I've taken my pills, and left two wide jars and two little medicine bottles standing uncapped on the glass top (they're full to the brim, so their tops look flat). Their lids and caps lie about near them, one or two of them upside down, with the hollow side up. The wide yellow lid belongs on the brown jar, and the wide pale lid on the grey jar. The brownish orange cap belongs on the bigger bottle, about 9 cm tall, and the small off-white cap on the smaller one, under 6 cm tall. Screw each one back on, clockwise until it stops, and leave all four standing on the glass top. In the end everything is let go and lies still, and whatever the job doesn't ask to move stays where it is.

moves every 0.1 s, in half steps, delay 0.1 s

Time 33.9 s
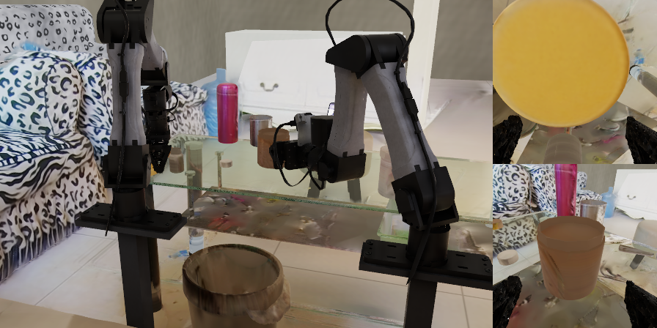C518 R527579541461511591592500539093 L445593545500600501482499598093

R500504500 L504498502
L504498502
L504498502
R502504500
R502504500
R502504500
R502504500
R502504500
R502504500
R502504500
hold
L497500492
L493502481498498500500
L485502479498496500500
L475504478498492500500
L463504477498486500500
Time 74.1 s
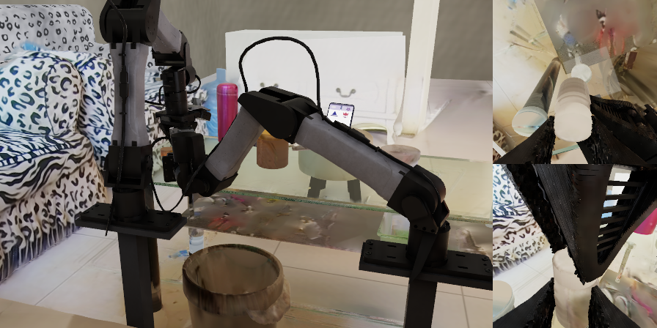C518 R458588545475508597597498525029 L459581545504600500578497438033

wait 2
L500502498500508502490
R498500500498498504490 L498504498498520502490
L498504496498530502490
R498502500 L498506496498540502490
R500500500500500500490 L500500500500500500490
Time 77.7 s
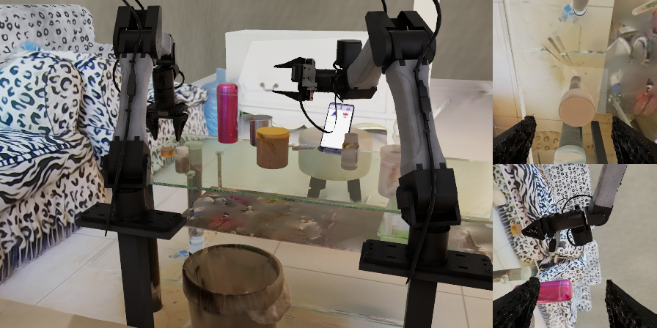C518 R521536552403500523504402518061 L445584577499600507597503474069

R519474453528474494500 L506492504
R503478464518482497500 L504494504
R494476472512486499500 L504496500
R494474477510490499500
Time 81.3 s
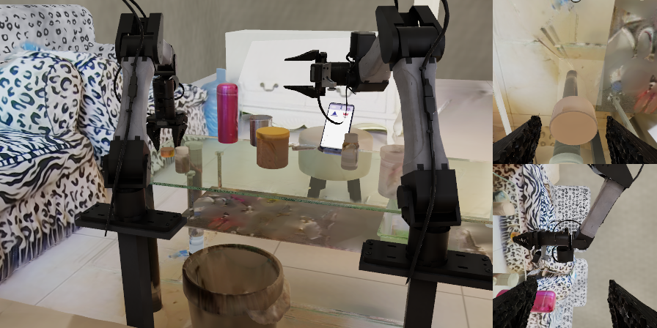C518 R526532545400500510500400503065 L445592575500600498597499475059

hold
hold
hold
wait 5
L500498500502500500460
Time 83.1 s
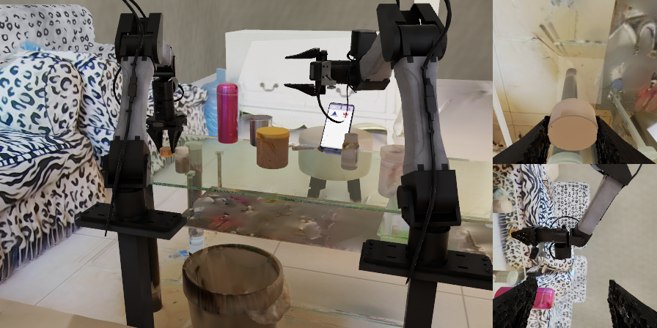C518 R526531545401500513501400503065 L445592574500600498597499475039

R473522508492506497500 L609362550580514447490
R479530507490504497500 L644372536583524432490
R491528509490504497500 L670382510580538421490
R497524510492504497500 L683380495578548417490
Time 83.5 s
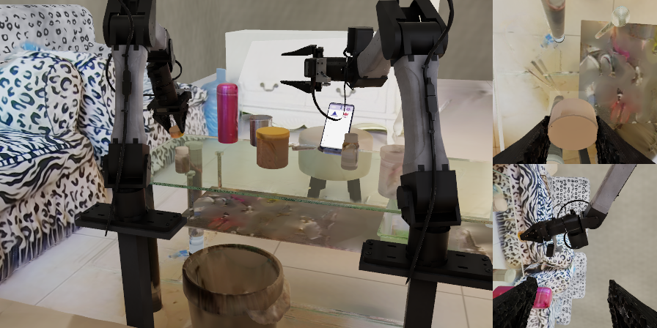C518 R524529544401500516501400503065 L456577573521594528594488469039

R497522510494504500500 L681364487580556415490
R497520508496504500500 L676348480582560414490
R497520508 L666330476584566416490
R498520506 L659320465584572418490
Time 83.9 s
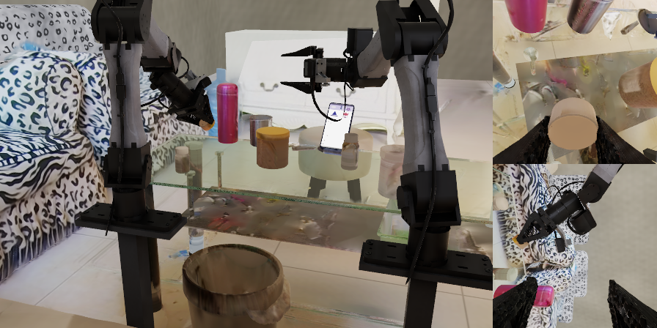C518 R524530545402500518500400504065 L478568565559569541576469444039

R498518504 L648308454586580422490
R496518502 L636304441588586424490
R498518502 L621310430585590434490
R498516502 L606322419582592442490
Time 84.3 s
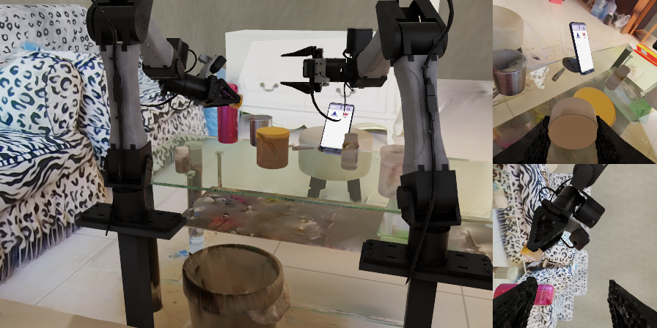C518 R523530545402500518500400504065 L498550559589531533542471414039

R500512500 L582366422567582455490
R500508498 L565406430553572466490
L544442449536554478490
L533458460525542486490
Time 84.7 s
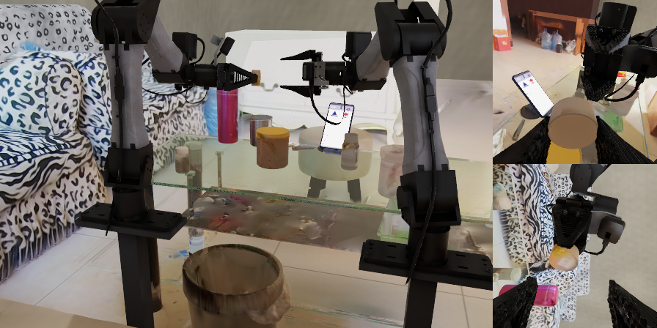C518 R523532545402501518500400506065 L510536550600506505505489401039

L522464471519530491490
L515468483515520493490
L513472489512514495490
L513474493512512495490
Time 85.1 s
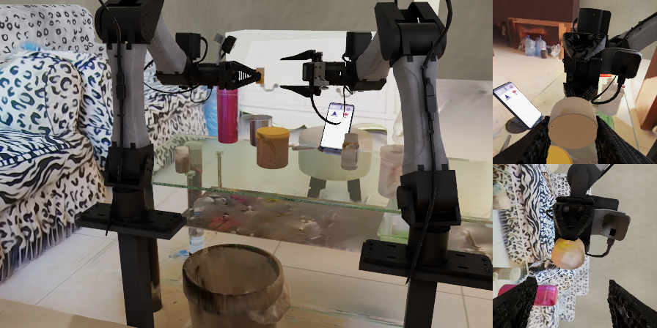C518 R523532545402501518500400505065 L512535546600503494495493400039

L512476495512510495490
L512476495512510495490
L510480497508508497490
L506486498504506498490
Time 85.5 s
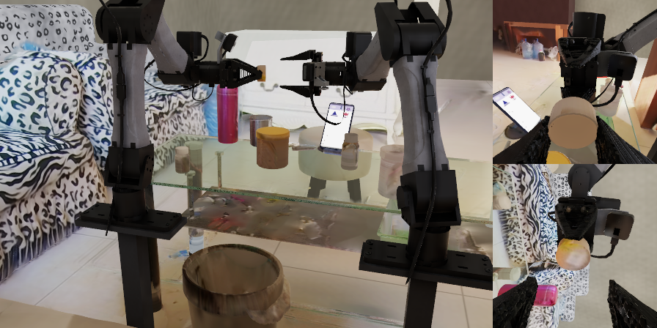C518 R523532545402501518500400505065 L513533546600501491491497400039

L502494500
hold
L500504500
hold
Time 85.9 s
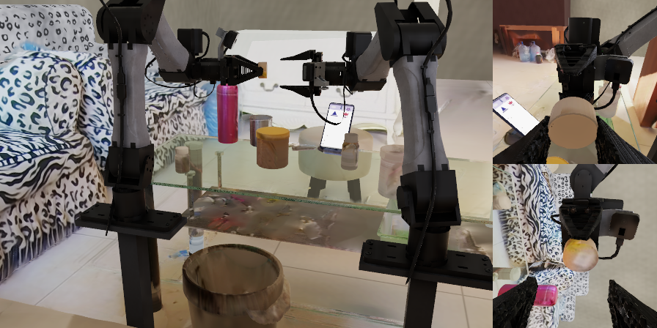C518 R523532545402501518500400505065 L513531546599501489489499401039

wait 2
R482496501500496500500
R462494499502490500500
R450490502504488500500
R449484506508488501500
R461482507508490501500
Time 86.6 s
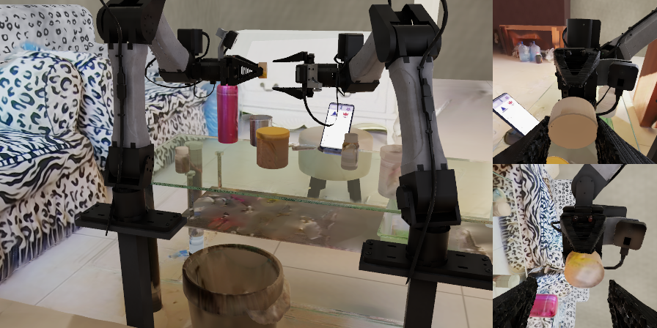C518 R517533545401501514500400505065 L513531546599501489489499401039

R469484508506494500500
R479486509506496500494
R485488507504496500494
R493488508
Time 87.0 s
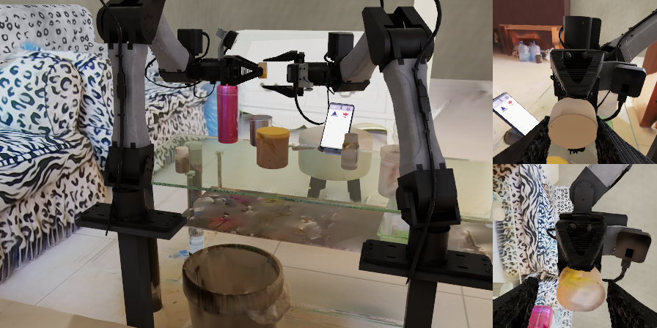C518 R512532545400500510500400503061 L513531546599501489489499401039

R499488508
R500488506
R500488506
R500490504
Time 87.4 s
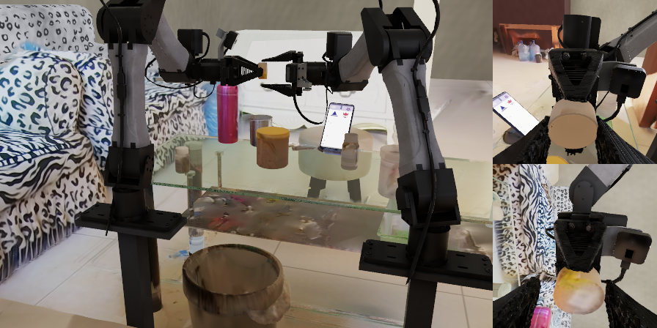C518 R512532545400500509501400502060 L513532546599501489489498401039

hold
hold
R500504500
hold
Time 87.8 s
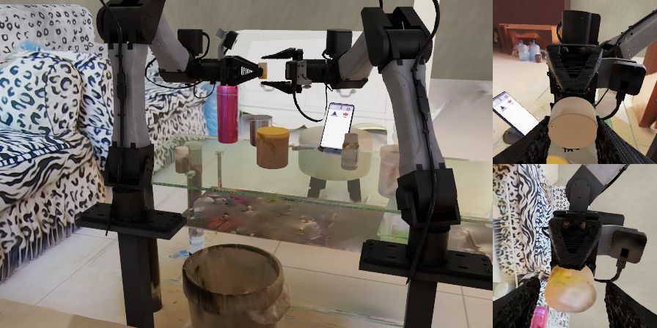C518 R511531546400500509501400501060 L513532546599501489489498401039

hold
hold
hold
R502498500502500500460
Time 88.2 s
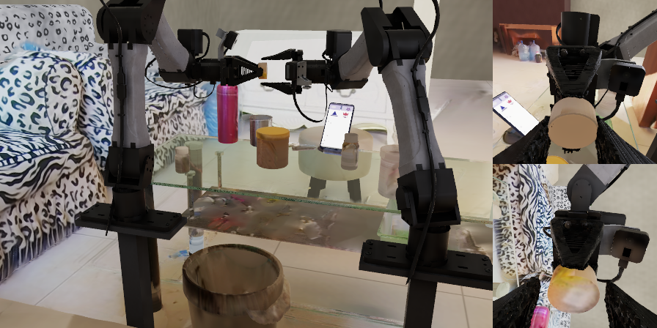C518 R511531546400500509500400502060 L513532546599501489489498401039

R502498500500500500460
R502500500500500500460
R502500500500500500461
R502500500500500500461
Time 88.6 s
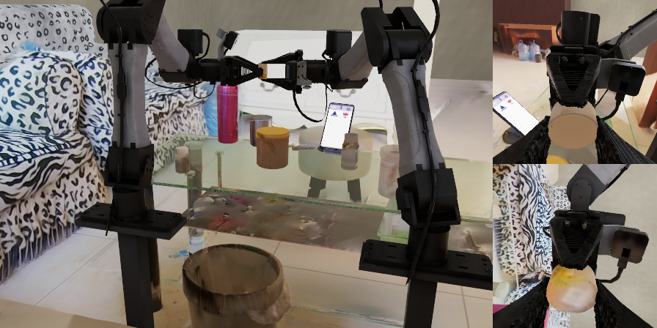C518 R511531546400500509500400501039 L513532546599501489489498401039

R502500500500500500461
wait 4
L500498500502500498531
L500498500502500498531
L500500500502500498527
hold
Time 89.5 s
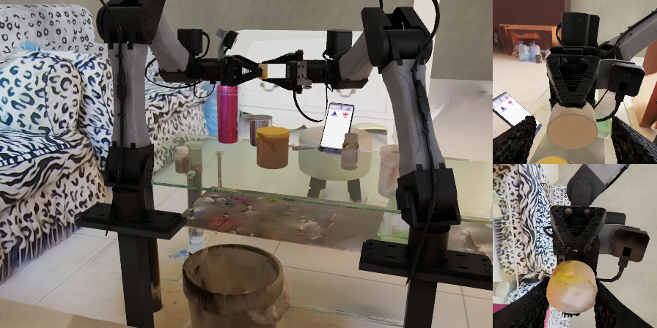C518 R512531546400500509500400501039 L513531546599501489489499401069

L500504500
L500506500
L466504502
L432502503498502502500
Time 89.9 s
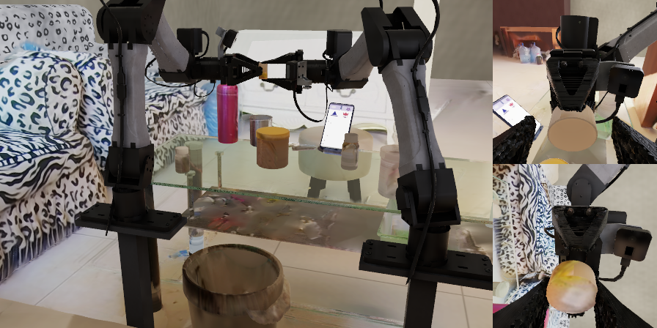C518 R512531546400500509500400501039 L513531546599500489489500401069

L399480535500486500500
L379456564502470500500
R520482535490520499490 L374430581508454499500
R539466571480538497490 L375410591512444497500
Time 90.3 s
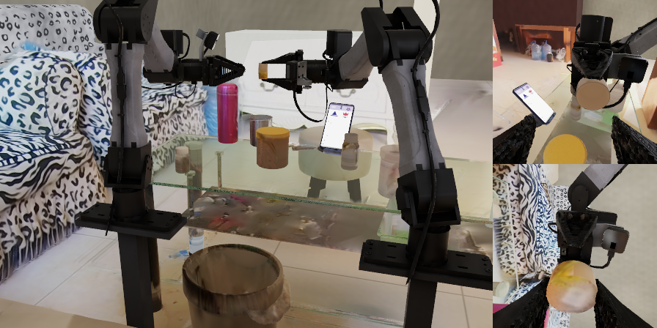C518 R512531546400500510500400502039 L499531554600501500500497400069

R575460604464560493490 L429420595515440493500
R610466624451578489490 L481438599517438491500
R644492614439590484490 L559466580519450491500
R660506595433594479490 L610490566519460489500
